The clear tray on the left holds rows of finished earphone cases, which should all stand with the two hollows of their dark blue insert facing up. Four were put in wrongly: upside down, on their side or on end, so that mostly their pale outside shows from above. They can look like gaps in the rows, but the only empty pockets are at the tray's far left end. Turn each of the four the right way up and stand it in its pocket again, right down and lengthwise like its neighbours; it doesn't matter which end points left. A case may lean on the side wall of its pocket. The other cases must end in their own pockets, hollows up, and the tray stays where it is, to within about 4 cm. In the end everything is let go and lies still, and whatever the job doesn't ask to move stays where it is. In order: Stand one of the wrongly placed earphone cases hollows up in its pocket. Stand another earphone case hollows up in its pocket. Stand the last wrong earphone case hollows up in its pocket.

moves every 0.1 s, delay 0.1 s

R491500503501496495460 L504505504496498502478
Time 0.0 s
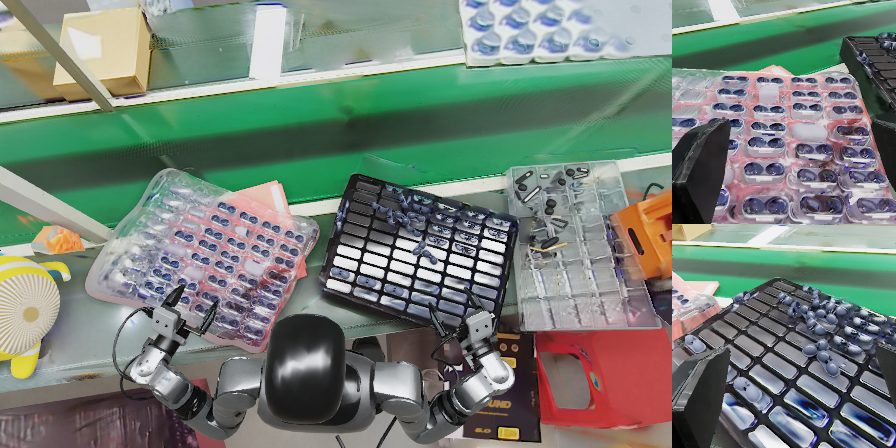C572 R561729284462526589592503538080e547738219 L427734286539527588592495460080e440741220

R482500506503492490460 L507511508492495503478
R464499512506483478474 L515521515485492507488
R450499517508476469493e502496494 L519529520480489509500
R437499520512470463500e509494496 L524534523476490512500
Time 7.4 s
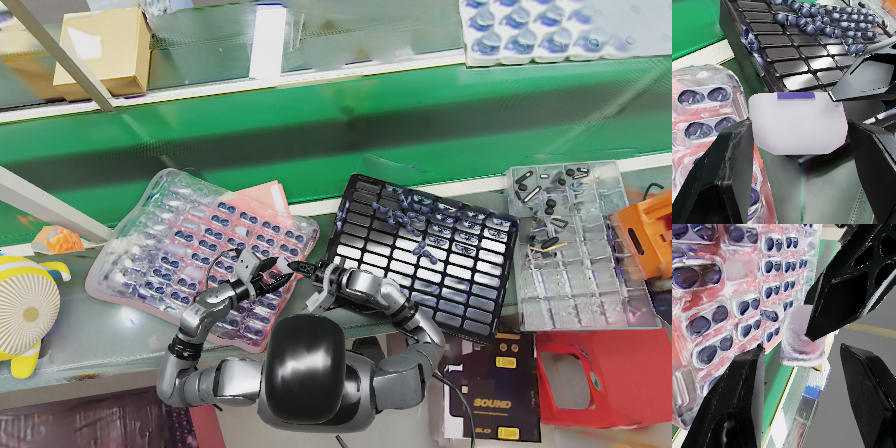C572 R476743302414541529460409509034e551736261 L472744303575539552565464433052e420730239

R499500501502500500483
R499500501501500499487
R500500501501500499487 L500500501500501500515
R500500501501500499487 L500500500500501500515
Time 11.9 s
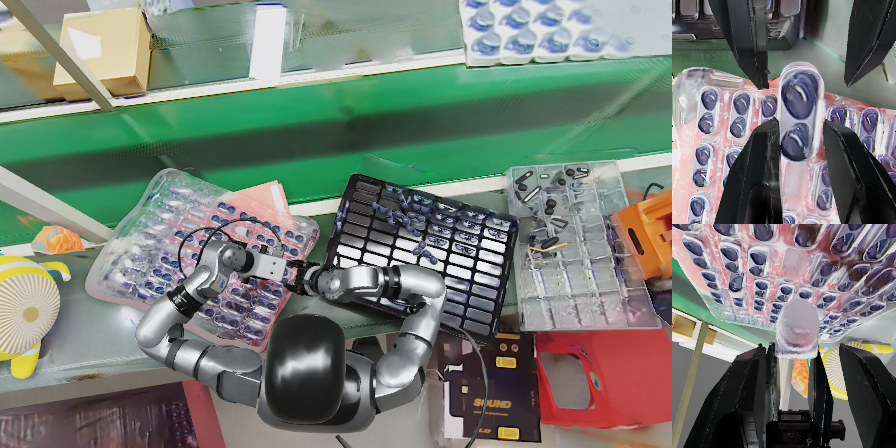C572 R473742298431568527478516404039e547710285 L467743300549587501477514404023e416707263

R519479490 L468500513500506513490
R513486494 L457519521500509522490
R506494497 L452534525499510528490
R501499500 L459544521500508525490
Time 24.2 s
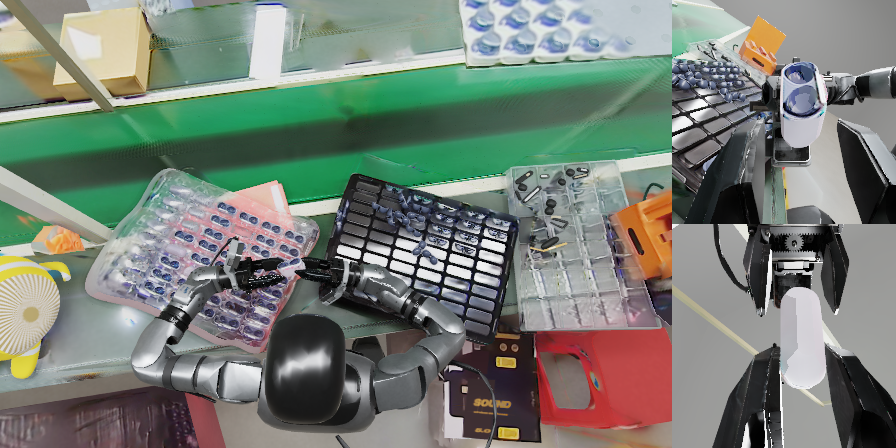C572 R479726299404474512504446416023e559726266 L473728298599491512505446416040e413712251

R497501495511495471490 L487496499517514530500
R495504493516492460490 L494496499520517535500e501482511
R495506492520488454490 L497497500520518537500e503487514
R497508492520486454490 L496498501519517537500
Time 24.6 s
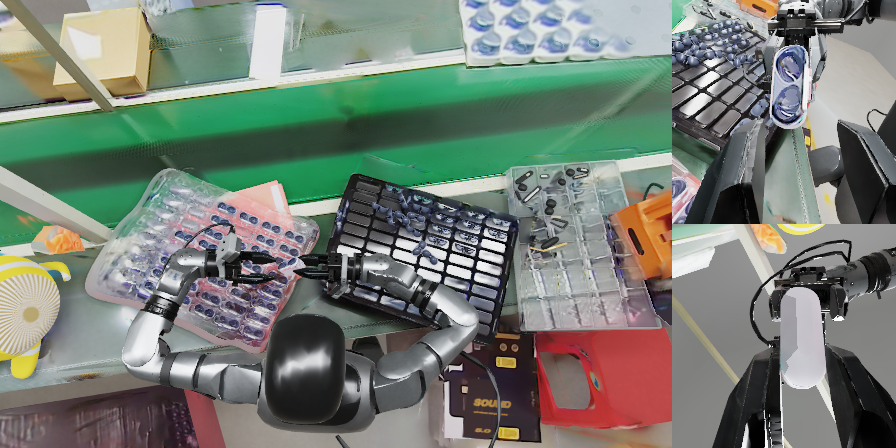C572 R478725299400507504494462408023e562714272 L469725298597523496504467406040e413704254

R501510495515488463490 L496500501514512529500
R504512498510492472490 L495505500508507522500
R504509502504497485490 L496506500503503512500
R503505504502500493490 L498503501501501505500
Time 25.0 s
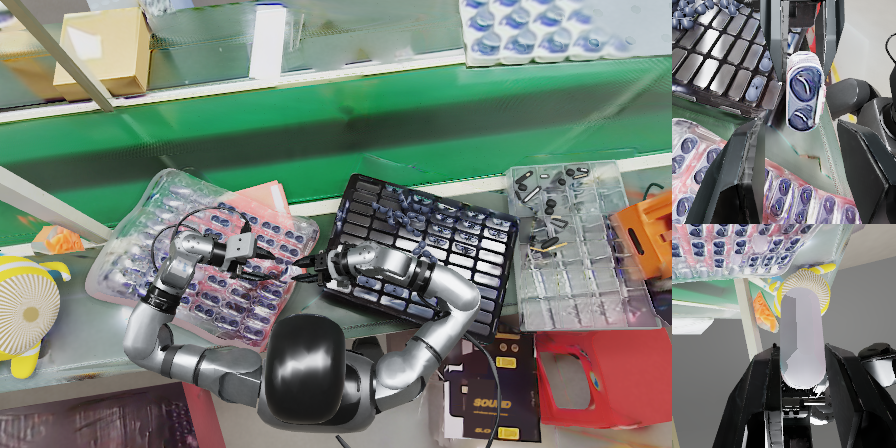C572 R477726296412546494498482402023e559700279 L468723298583554488497483401040e414701259

R503502506 L499502501
R501499506
R501499506 L499500502
R501499506 L499500502
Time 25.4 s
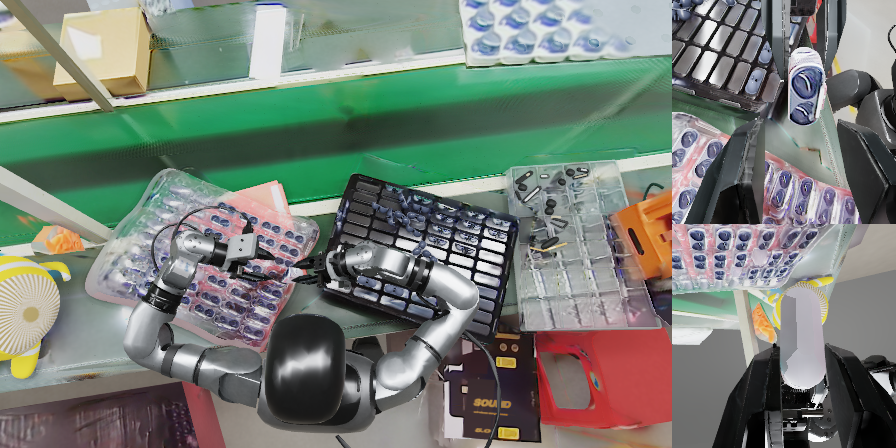C572 R478728295413549493498483402023e559699280 L468724297582557488497483401040e414701259

R501499505
R501499504
R500499502
hold
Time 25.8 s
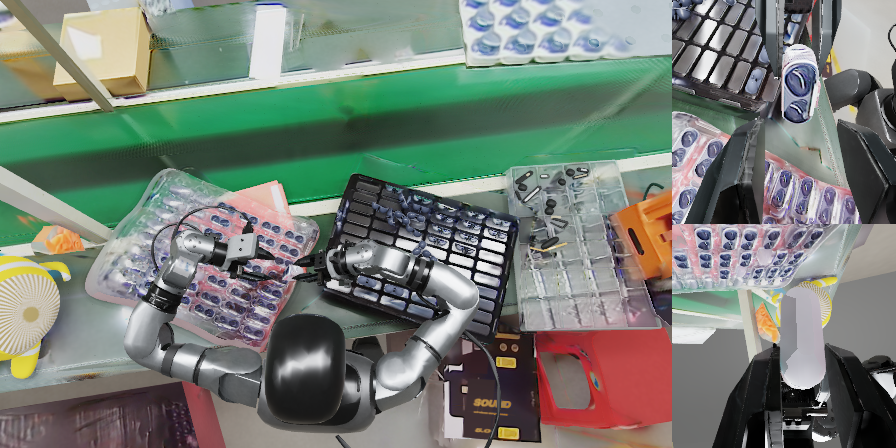C572 R478727296413550494497484401023e559699280 L468724298581557488497483401040e414701259

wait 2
L506503499
L511506498
L517510497
L520512497500501500500
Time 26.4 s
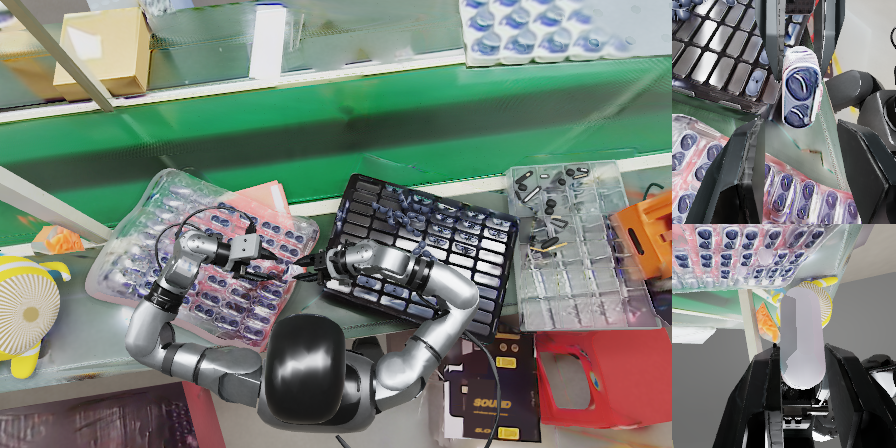C572 R478727297413550495497484401023e559699280 L470725298581557488497484401040e415702260

L517511497
L513509498
L506505498500500501470
L503503498500500500470
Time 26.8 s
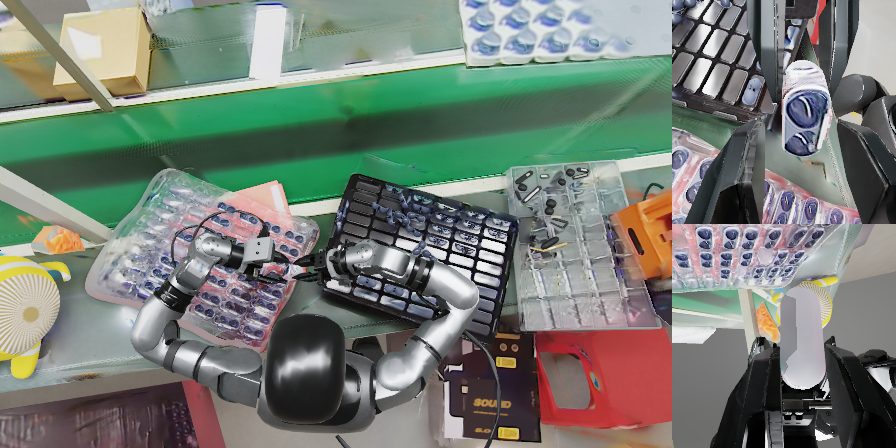C572 R478727297413550495497484401023e559699280 L475728297582556487495484401034e416704262

L501501499500500500482
L501501500500499500488
R500499499500500500540e501494500 L500501500500499500488
R500499500500500500540e501493500 L500500500501499500488
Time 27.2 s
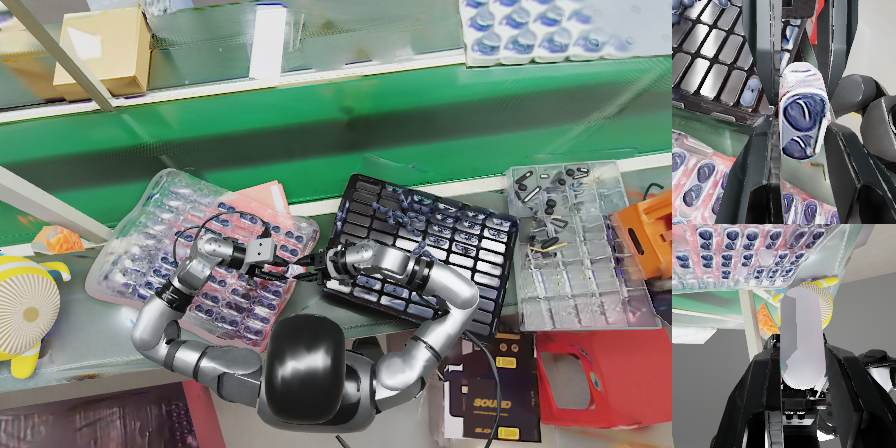C572 R478727297414550495497484401028e559698280 L476729297581556487496484401023e416705262

R509495500499500500537 L492495501
R519492500499500500517 L486489503
R525487500500500500505 L474497515504505511490
R523484498 L464507527508508522490
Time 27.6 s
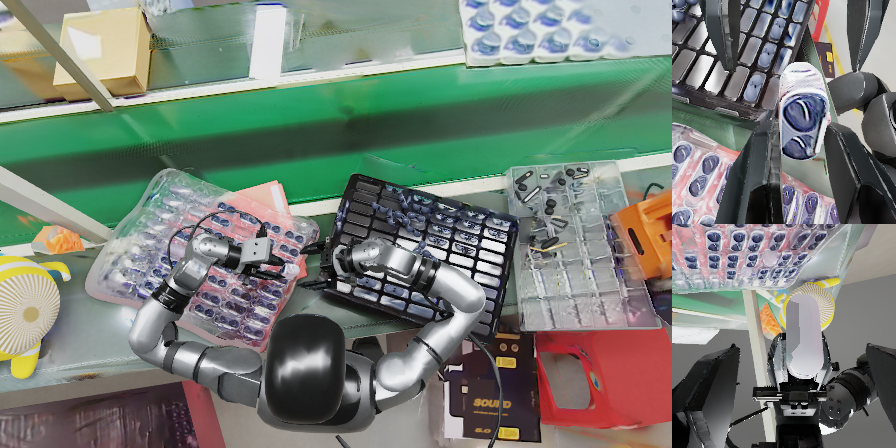C572 R482726298414551496496484401069e561696278 L473727297581558487495485401023e416703263

R514489498 L457525540512511536490
R505494498 L453538545513512543490
R500497498 L452543548515514547490
L449544548516514549490
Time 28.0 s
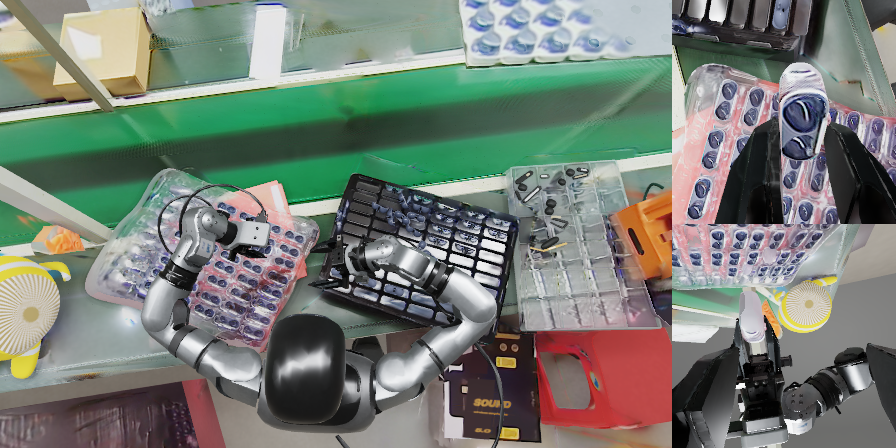C572 R487723298414550495496484401069e564693274 L461733311551585489483498401023e421702272

L450545546515515549490
L450542548516515549490
L458541542515512540490
L465542534512510532490
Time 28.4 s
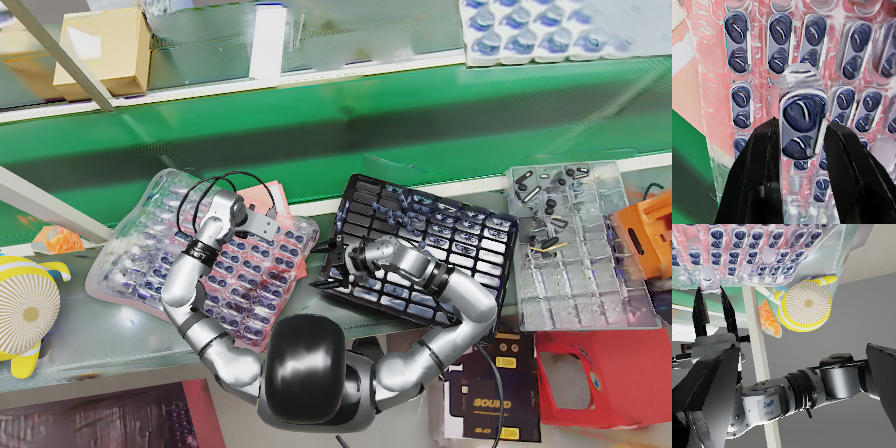C572 R487722298414550495496484401069e564693274 L446748327497600501465500406023e429702281

L478536519507505518490
L487529509504502509490
L493514504502500503490
L498505503e503498502
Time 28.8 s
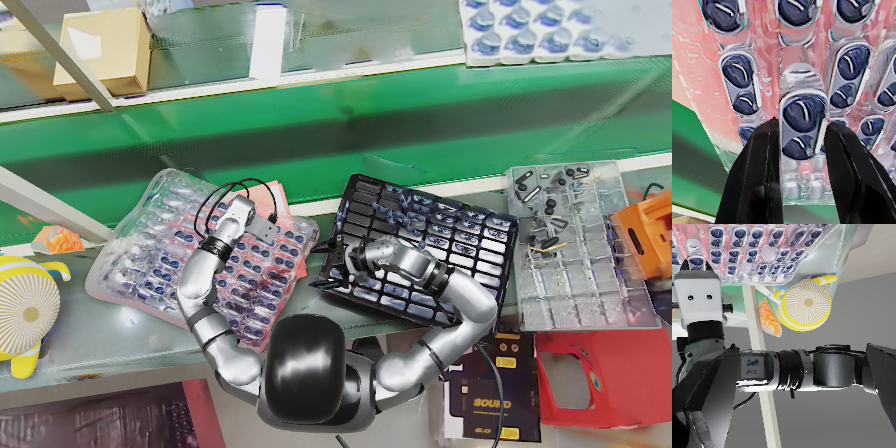C572 R487722298414550495496484401069e564693274 L439761332477597509459498409023e434707284

L499499503
L500498502
L500498501
L500497502
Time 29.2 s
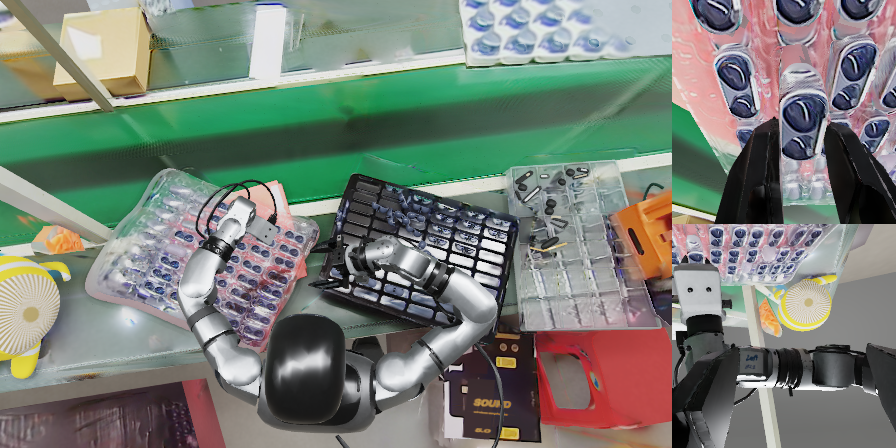C572 R487722298414550495496484401069e564693274 L439762333475596509458498409023e434707284

L500498502
hold
hold
hold
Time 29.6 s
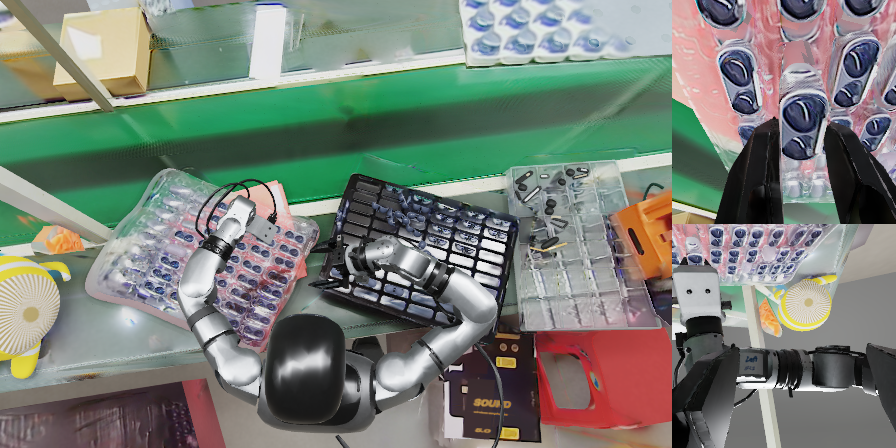C572 R487722298414550495496484401069e564693274 L439762333475596510458499409023e434707284

hold
L500508500
L500516500
L499524499
L498528498
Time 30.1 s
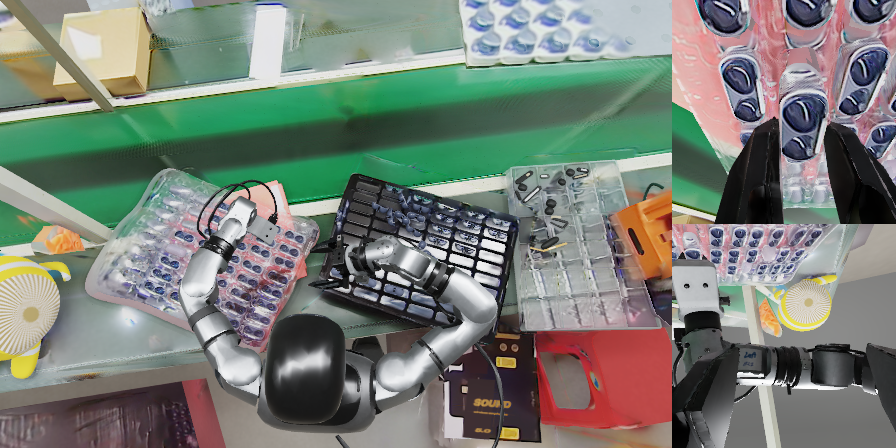C572 R487722298414550495496484401069e564693274 L439764333476597510458500409023e435708285

L497523499
L497517499
L496509499500500502514
L497505499500500502507
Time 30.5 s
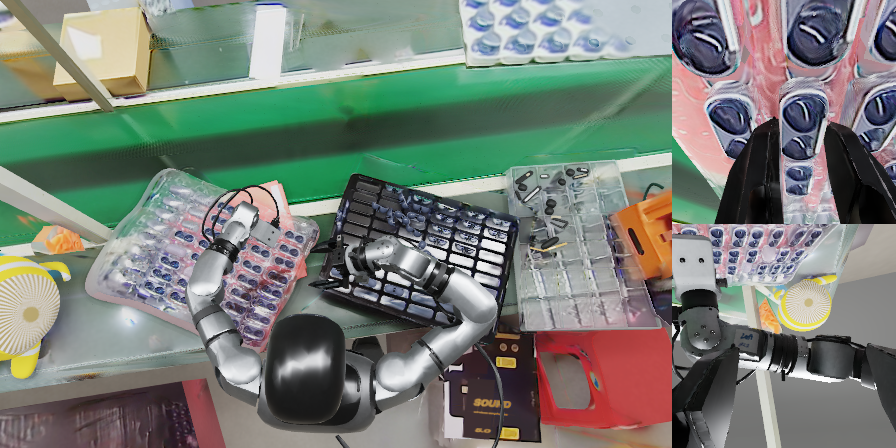C572 R487722298414550495496484401069e564693274 L440771333477597510459500409024e437711285

L497503499
L498503498
L497503498
L497503498
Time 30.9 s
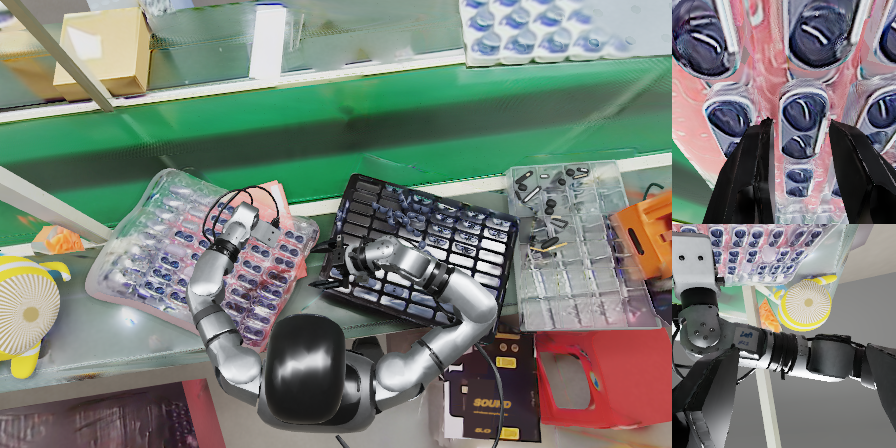C572 R487722298414550495496484401069e564693274 L439772333477597510459500409030e437711285

L498502499
hold
hold
hold
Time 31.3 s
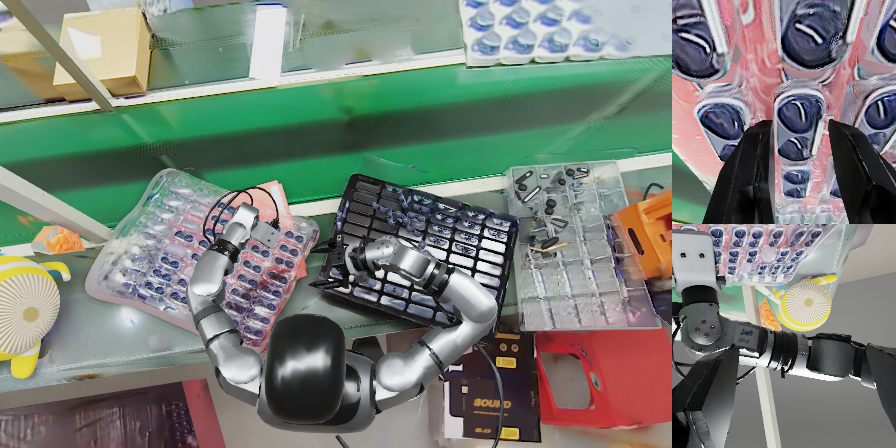C572 R487722298414550495496484401069e564693274 L439772333476596510459499409030e437711285

hold
L500491500
L500483500
L488472497500499502500
L480467494501499502500
L462478488502500503500
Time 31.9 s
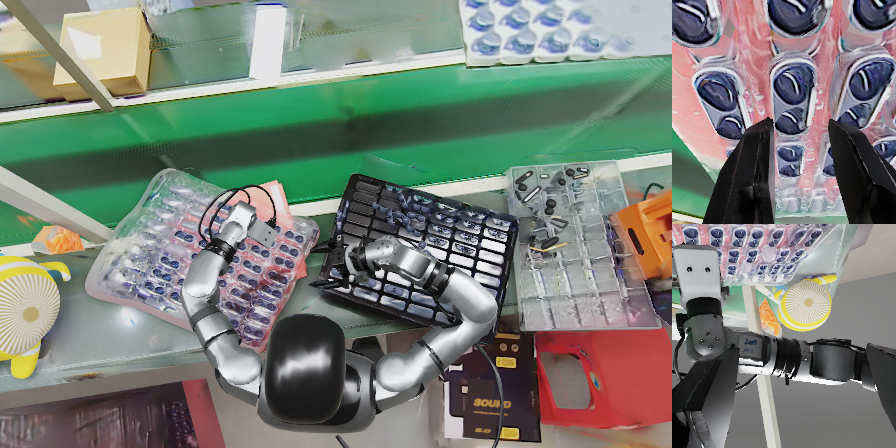C572 R487722298414550495496484401069e564693274 L436767332473596510459498409030e434709283

L451490484503500503500
L445499483503501504500
L442501483503501505500
L445501484503501505500
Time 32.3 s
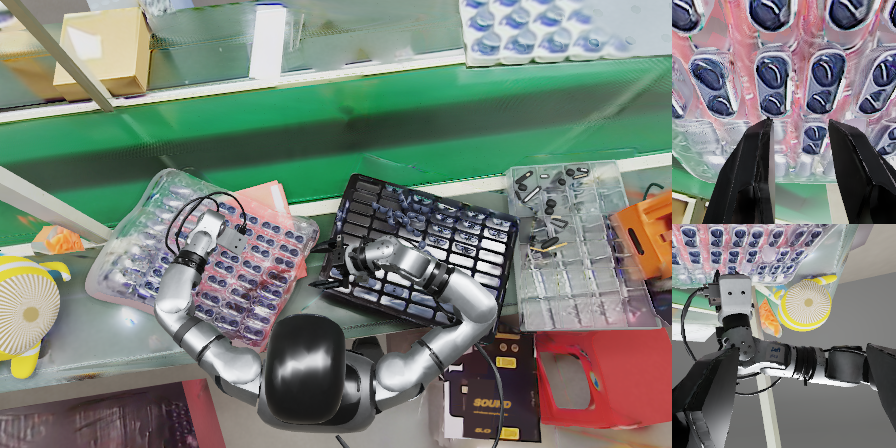C572 R487722298414550495496484401069e564693274 L417763326468594512461499408030e424704276

L447501484503501505500
L459501488502500504500
L469501491501500503500
L482500495
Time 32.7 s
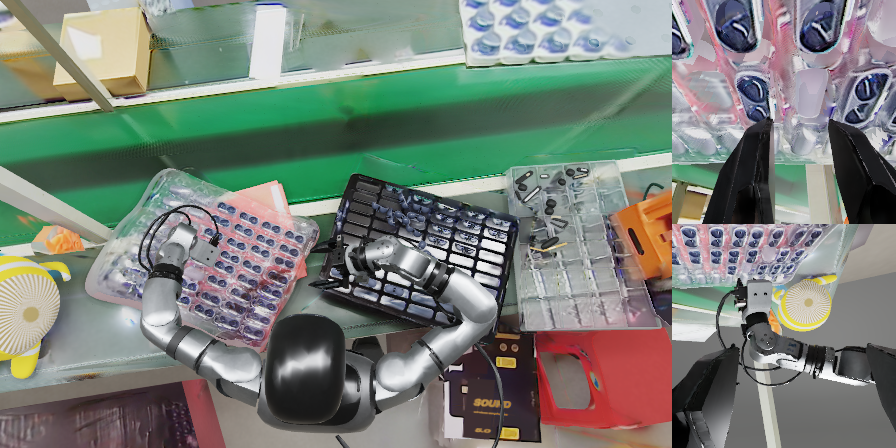C572 R487722298414550495496484401069e564693274 L401763321463592515460499408030e419703270

L489499496
L495499497
L496500497
L496500498
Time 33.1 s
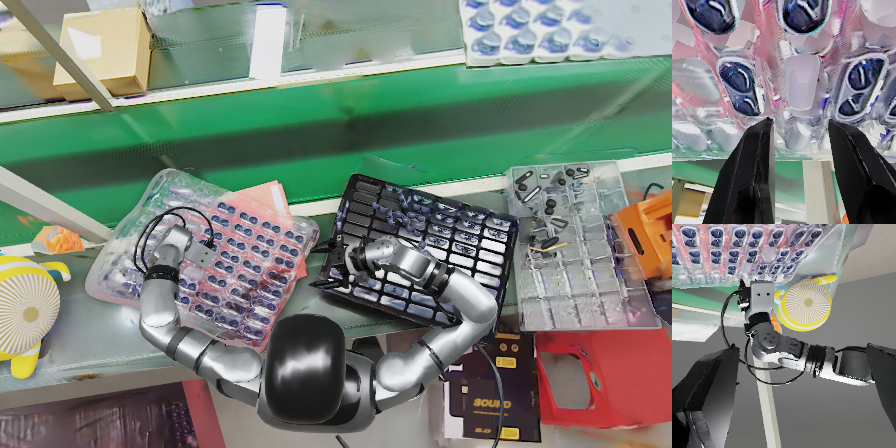C572 R487722297414550495496484401069e564693274 L398763320463591516460499409030e419703269

L496500498
L497499499
hold
hold
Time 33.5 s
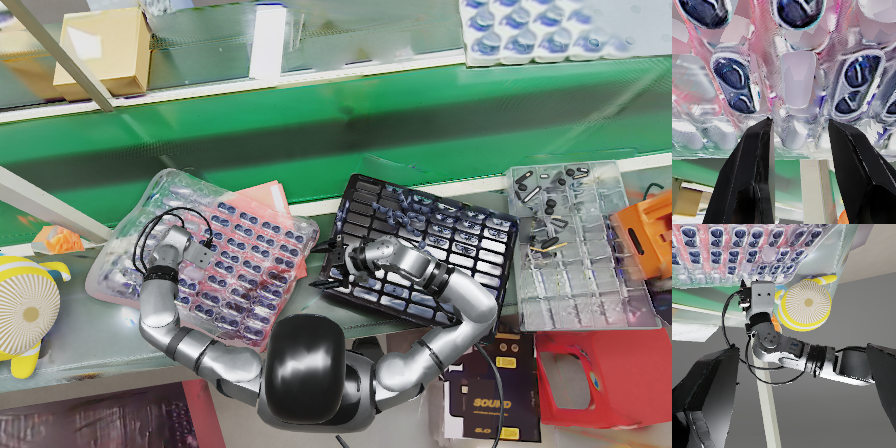C572 R487722297414550495496484401069e564693274 L397763320462591515460499408030e419703269

hold
L498506500500499501500
L498513501501498503500
L497519502501498503500
L498522503
L498518502
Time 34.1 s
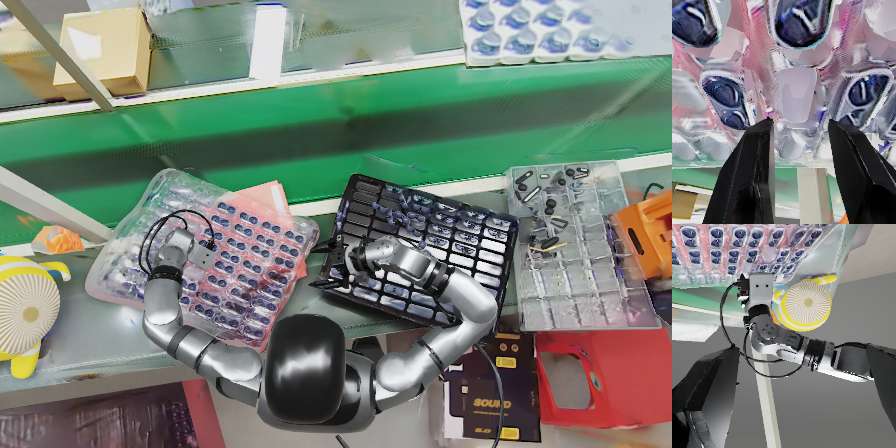C572 R487722297414550495496484401069e564693274 L397768319460591515462498407030e420705270

L497514501
L498507500
L499503501
L501502500500501501481
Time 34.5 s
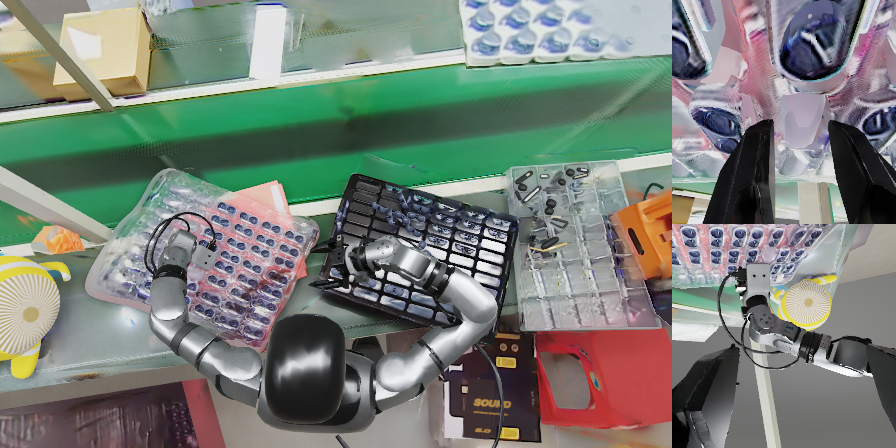C572 R487722297414550495496484401069e564693274 L396772320459590515463499407030e421708272

L501501500500501501481
L502501500500501501489
L501502499499500500491
L501502499499500500491
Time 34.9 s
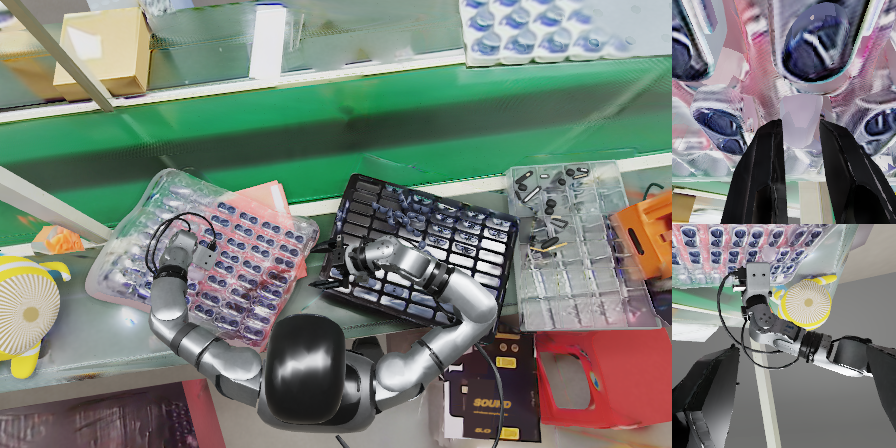C572 R487722297414550495496484401069e564693274 L396772320459590516463499407020e421708272

L501501499499500500491
L501501499
L501501499
L502501500
L502501500
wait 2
R496506502498501501500 L501491500
R493511504497502501500 L500481500
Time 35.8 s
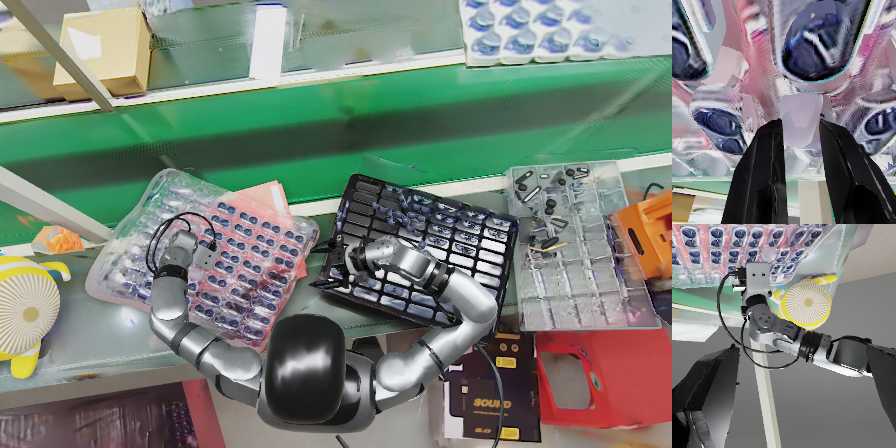C572 R487722297414550495497484401069e564693274 L396772320458590515463498407020e421707271

R486523508494504502500 L507465499501504498490
R482532513492507502500 L511452500502506497490
R479538515491508502500 L537457496501518490493
R480538516492508502500 L559468491500527484494
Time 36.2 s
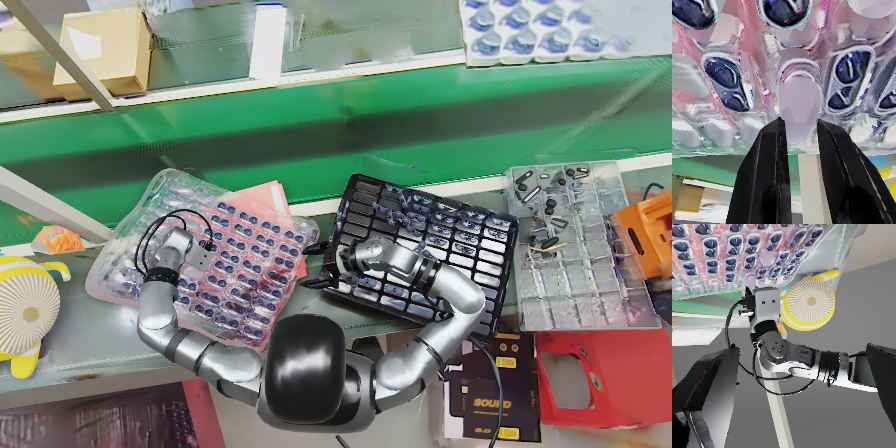C572 R481730299412547494493475403069e560699278 L398761318461591516457497410017e418701267

R485530514494507501500 L574476488499534480495
R490522511496505501500 L579477488500536479495
R495512506498503500500 L579477488500537478505
R498506503 L578476487500537478500
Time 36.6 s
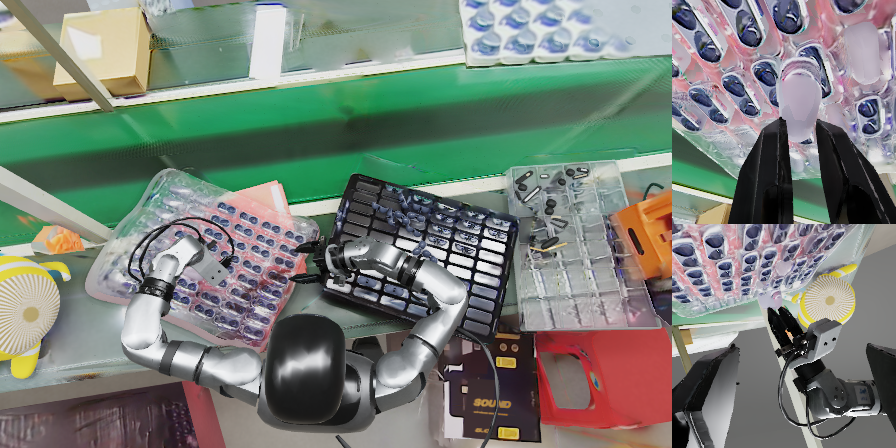C572 R476740303411545497487468406069e555706281 L421753313489597522426507433015e415695261

R500502500 L577475486500536478500
Re499494502 L576474485500536478500
Re499493502 L574475486499535479500e505511516
L571475486499533480500e508514521
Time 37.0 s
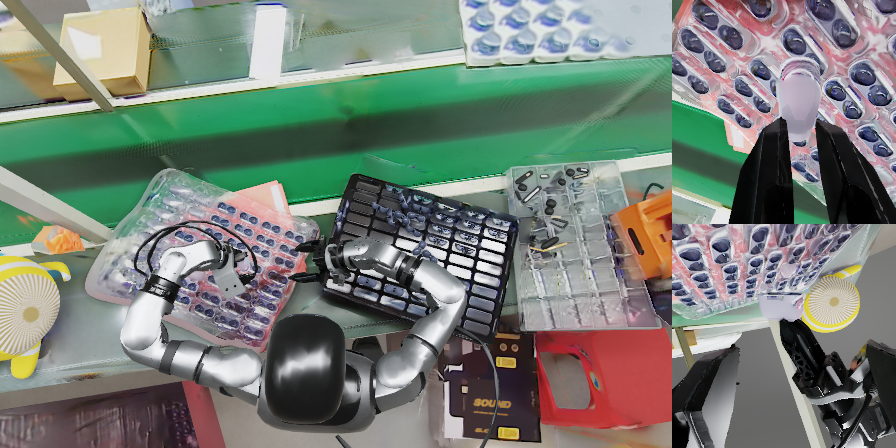C572 R476741304411546498485468406069e555706282 L447747308522596517408526470015e416695262

L555477491501524483500
L539477496503517487500
L520485499502508492500
L511489501501503494500
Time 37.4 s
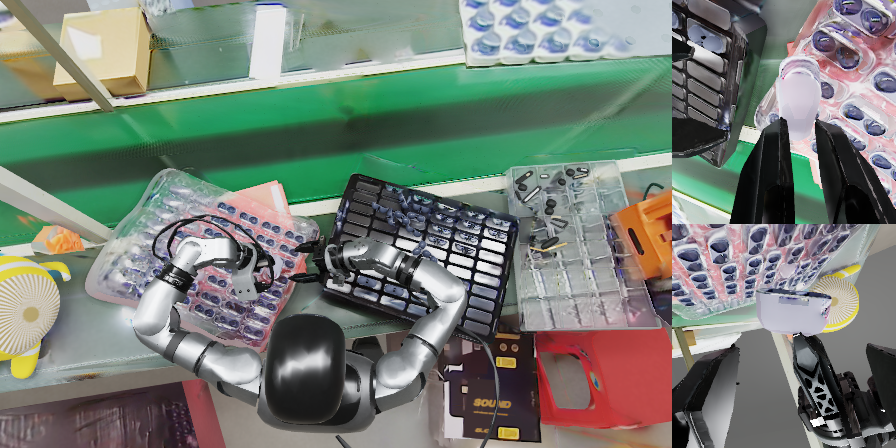C572 R476741303411545498486468406069e555705282 L464742304540591506409540496015e418698268

L505491503501500496500
L505492503502499497500
L505492503502499497500
L504492503502499497500
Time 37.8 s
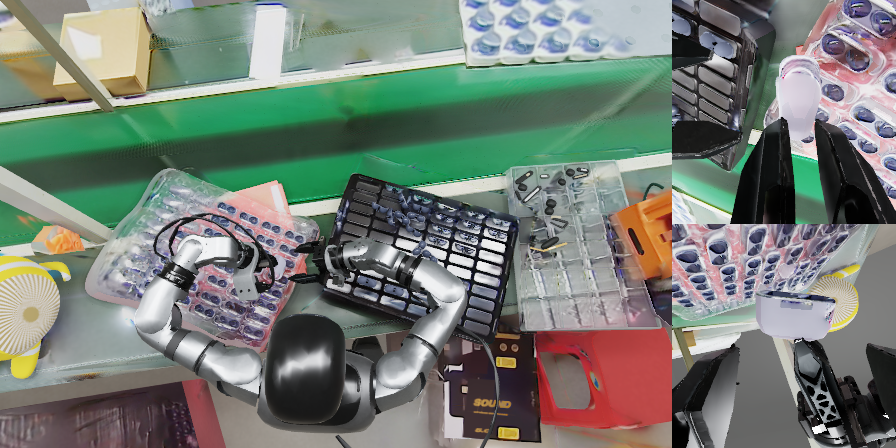C572 R476741303411545498486467407069e555705282 L465742304542591505409542498014e419699269

L503494503501499497500
L502496502
L501498501
hold
